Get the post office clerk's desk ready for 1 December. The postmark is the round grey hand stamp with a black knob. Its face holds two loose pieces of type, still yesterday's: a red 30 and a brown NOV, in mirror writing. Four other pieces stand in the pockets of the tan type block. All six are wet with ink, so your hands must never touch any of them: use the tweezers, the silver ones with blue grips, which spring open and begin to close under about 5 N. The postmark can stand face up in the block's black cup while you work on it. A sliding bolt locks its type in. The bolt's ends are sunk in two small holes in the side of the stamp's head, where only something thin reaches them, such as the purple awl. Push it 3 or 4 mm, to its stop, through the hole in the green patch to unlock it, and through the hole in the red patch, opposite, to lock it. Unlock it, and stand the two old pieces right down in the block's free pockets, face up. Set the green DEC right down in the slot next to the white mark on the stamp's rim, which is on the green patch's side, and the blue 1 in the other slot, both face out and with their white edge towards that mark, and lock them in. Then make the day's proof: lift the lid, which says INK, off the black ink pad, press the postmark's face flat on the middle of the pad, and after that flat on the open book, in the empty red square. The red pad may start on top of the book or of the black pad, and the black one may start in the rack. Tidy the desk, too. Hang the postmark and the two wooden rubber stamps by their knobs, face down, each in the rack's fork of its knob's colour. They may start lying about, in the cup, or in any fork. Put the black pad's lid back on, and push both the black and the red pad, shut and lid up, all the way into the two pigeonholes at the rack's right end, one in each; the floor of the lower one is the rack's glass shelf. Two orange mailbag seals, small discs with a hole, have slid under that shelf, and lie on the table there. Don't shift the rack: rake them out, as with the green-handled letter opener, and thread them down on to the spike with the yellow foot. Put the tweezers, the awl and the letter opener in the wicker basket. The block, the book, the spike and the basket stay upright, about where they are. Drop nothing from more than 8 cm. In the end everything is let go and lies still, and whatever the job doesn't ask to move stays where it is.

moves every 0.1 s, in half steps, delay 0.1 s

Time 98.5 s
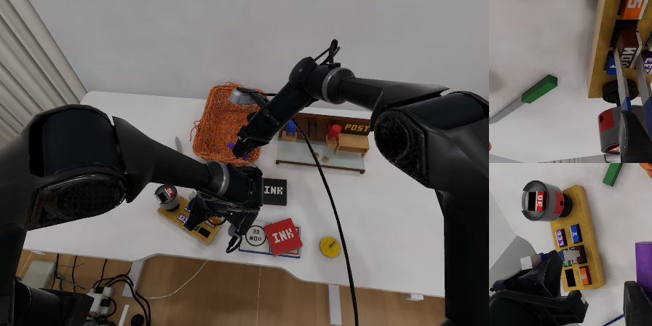C556 R498625339441579482555556563013 L473644315453583530446500416017

L500502502
L500504502
L500504502
L500506500
L498506500
L498504500
L498504500
L498504500
L498504500
L498504500
L498504500
L500504500
L500504500
hold
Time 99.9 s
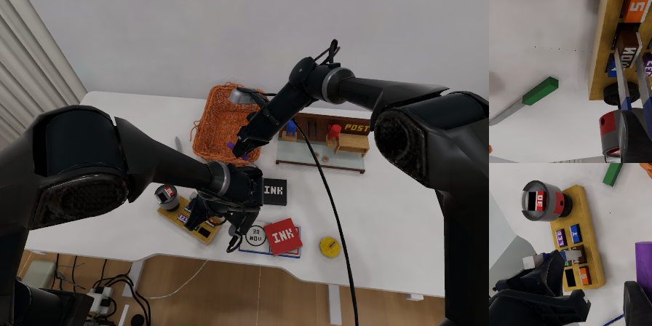C556 R498625339441579482555556563013 L473645315453583530446500416017

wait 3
L500500500
L500504500
L500508500
L500512500502502500490
L500512498504502498490
L498512496506504497490
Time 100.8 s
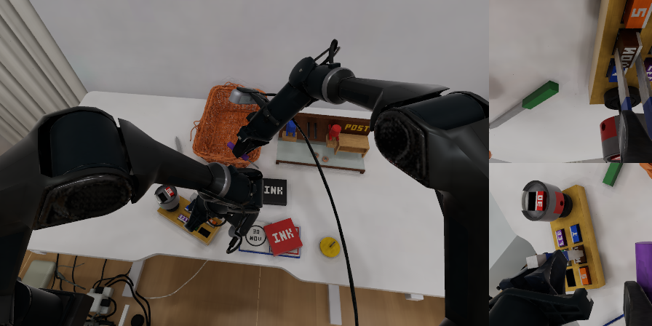C556 R498625339441579482555556563013 L473646315453583531446500416017

L498508498506502497490
hold
hold
hold
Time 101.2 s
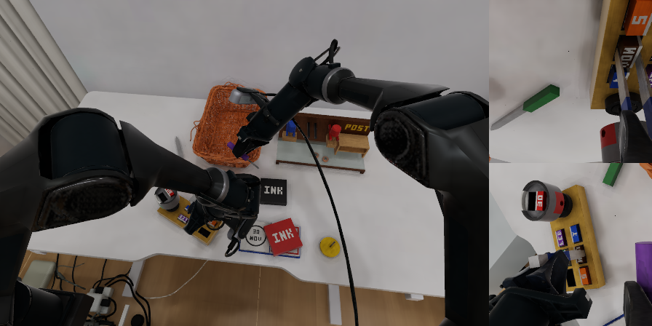C556 R498625339441579482555556563013 L473648315455583533445503416017

L500498500500502502514
hold
L500498500500500500496
L500500498500500500490
